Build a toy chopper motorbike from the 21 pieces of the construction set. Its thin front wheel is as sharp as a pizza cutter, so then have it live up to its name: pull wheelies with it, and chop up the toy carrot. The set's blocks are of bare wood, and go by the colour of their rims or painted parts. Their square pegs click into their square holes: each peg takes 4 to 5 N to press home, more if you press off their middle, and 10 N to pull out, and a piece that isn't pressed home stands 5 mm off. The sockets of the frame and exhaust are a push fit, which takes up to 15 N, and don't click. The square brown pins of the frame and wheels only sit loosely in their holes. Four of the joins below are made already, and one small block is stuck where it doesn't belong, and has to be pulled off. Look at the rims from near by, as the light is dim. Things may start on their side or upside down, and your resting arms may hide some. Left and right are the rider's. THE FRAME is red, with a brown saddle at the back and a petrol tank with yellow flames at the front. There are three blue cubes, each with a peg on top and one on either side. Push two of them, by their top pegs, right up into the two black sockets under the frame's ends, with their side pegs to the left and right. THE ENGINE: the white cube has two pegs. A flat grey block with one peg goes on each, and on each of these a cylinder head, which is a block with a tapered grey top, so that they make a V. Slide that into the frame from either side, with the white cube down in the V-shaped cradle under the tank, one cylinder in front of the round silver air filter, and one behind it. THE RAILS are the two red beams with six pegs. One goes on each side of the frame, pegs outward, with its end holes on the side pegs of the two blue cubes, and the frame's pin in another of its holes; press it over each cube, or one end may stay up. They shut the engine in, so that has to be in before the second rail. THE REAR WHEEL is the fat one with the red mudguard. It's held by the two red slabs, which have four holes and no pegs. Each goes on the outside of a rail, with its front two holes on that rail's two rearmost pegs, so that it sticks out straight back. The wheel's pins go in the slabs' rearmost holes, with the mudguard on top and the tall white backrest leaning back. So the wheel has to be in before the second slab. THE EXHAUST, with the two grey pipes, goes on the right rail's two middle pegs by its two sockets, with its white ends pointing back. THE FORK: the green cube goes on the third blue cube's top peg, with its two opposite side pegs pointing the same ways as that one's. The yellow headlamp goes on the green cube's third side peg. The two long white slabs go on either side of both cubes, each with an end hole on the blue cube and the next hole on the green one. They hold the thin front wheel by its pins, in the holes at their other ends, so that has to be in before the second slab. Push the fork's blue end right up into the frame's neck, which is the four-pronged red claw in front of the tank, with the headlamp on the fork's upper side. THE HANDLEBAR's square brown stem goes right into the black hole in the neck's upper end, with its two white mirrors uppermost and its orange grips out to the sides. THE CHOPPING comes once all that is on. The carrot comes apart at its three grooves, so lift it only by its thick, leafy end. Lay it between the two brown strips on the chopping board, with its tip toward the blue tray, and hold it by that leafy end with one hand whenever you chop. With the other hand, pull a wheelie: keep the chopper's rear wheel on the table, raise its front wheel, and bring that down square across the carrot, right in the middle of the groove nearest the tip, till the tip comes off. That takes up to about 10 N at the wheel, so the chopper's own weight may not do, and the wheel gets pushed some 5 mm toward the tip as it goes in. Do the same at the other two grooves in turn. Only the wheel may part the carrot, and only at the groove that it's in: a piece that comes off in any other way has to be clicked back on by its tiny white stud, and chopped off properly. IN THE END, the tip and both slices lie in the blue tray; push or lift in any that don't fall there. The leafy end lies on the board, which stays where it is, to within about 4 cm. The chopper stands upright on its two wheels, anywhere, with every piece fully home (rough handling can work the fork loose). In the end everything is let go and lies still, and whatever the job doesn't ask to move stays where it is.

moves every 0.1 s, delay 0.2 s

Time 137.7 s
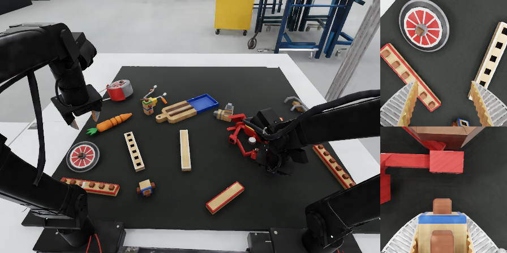C541 R566636353523590537587498450031 L426595363482597519573500569048

R505492508505502498490
R502493506504501499490
R501494505504501500490
R500495505503500500490
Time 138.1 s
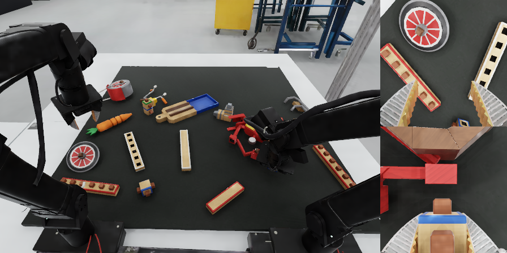C541 R568635354526588539586498448031 L426595363482597519573500569048

R500495504
R500495504
R500495503
R501498504
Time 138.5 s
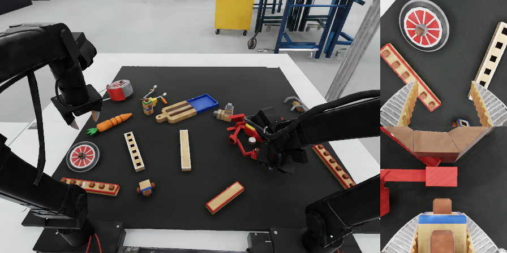C541 R568635355526588540585498448031 L426595363482597519573500569048

R501500505
R501503505503501500490
R502506504
R502507503
R502507503
R502507504
